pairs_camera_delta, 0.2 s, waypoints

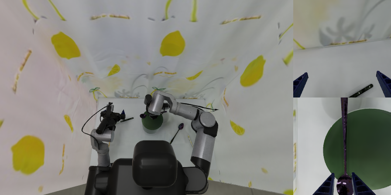R 29 109 1097, -3 27 96, 21 94 -26, 27. L -221 88 1132, 12 -50 86, 99 12 -7, 103. Camera 1299, 1 -41 -91

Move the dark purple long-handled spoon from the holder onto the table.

R: position x=-1 y=+8 z=+15 rotation rx=-0.2 ry=+0.1 rz=+0.1
